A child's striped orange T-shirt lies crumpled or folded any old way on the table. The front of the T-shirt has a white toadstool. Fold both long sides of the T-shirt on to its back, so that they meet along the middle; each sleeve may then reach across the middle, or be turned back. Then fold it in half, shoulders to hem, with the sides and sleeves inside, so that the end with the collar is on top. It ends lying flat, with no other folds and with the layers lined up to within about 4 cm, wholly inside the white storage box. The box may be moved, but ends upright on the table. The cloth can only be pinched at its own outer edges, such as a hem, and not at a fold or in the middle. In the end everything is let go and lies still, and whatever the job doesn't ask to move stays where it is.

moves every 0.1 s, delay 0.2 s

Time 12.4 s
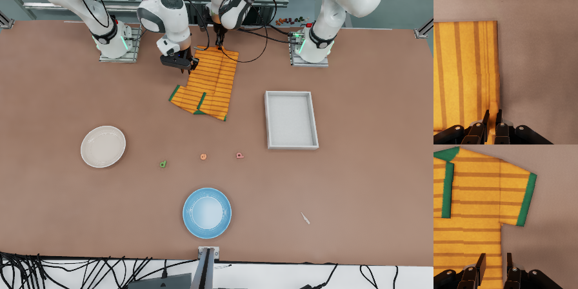C572 R465715413500600500402500522031e385568446 L506732464500600500523500597012e582580440

hold
R500509500
R501517500
R501531501
R502542502501499500500
R502541503
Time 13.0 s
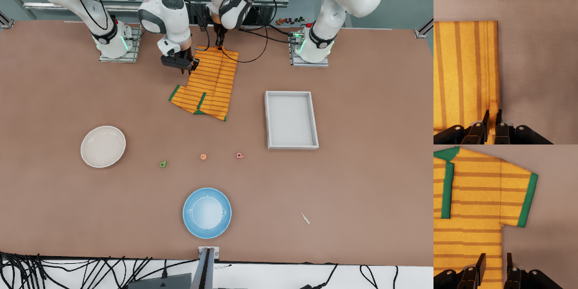C572 R465718413500600498402500521031e387570442 L506732464500600500523500597012e582580440

R502536503
R503526501
R503517498
R502511497
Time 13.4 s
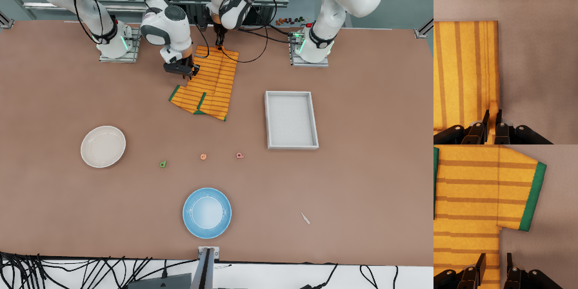C572 R465730415500600501402500521031e391574432 L506732464500600500523500597012e582580440

R501509497
R500505497
R500502497
R499502497
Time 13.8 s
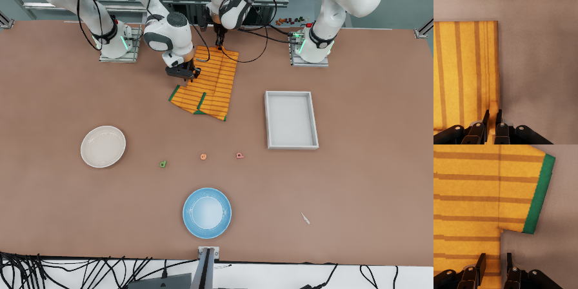C572 R466733414500600500402500521031e393577428 L506732464500600500523500597012e582580440

R499502497
R499502497
R499502497
R499502497500500500469
R499502497500500500469
R498502497500500500470
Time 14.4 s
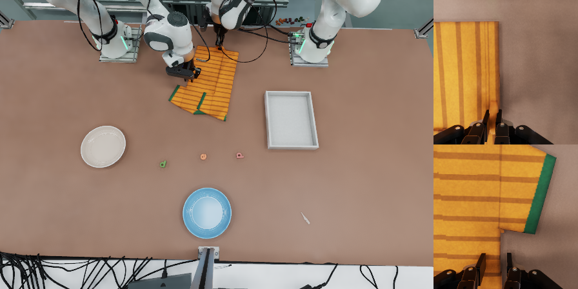C572 R466733414500600500402500521030e394577428 L506732464499600500523500597012e582580440

R496500499500500501483
R498500498500500500489
R498500499500500500489
R498500499500500500489
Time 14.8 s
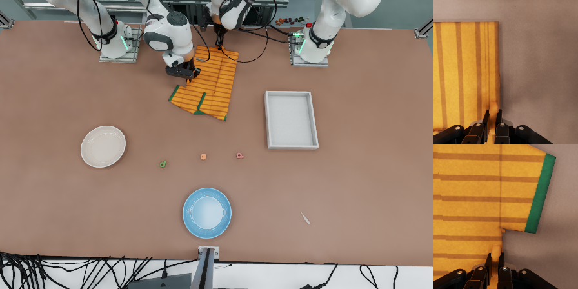C572 R466733414500600500402500521012e394577428 L506732464499600500523500597012e582580440

R498500499
R498500499
R498500499
R498500499
R498500499
R497500499
R498500500
R498500501
R498500501
R498500501
R498500501
R498500501
R498500501
R498500501
R498500501
R498500501
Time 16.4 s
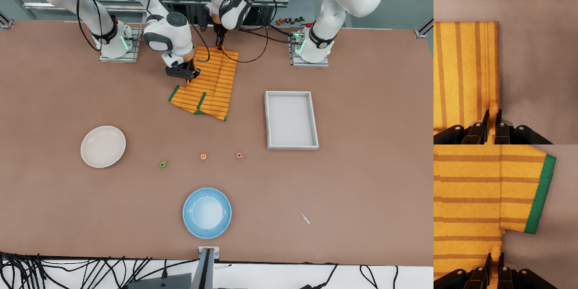C572 R466733414500600500402500521012e394577428 L506732464499600500523500597012e582580440

R498500501
R493499495500499501490 L492500497500498500490
R488497490500498501490 L485500493500496500490
R479495480500496501490 L471501486500494500490
R470494470500494501490 L459502480500492500490
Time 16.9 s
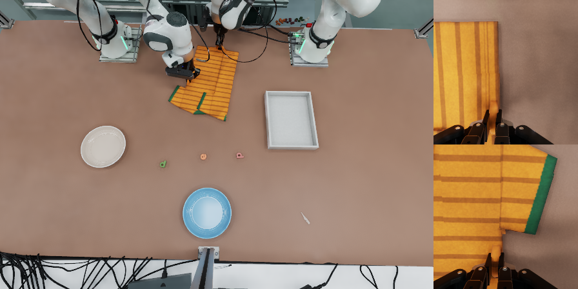C572 R466733414500600500402500519012e393576428 L506731464499600501522500598012e581580440

R463493462500493501490 L451505475500491499490
R460493459499493500490 L448509474500490498490
R463493461499493500490 L448512475500490497490
R466494464499493500490 L449514477500490497490
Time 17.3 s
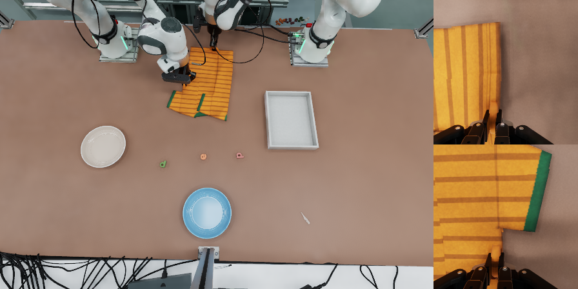C572 R458733405499600501401499511012e390576427 L494729458497600500515500599012e579583438

R473494472499495500490 L456514482500491497490
R479494477499496500490 L464514486500493497490
R487494486 L477513492499495497490
R492494492 L486511496499496497490
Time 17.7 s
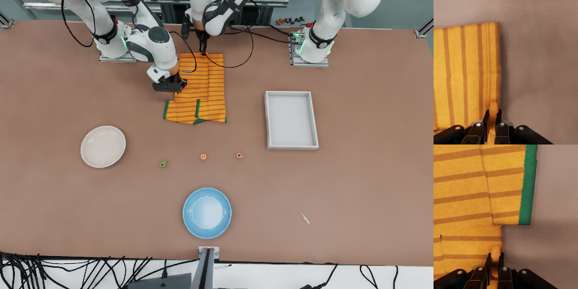C572 R449733396499600501400499503012e386575426 L482729452497600501507499600012e574588434

R495494496 L493510497498497497490
R496494497 L496509497498498498490
R496494497 L497508497498498498490
R496494497 L497508496498498498490
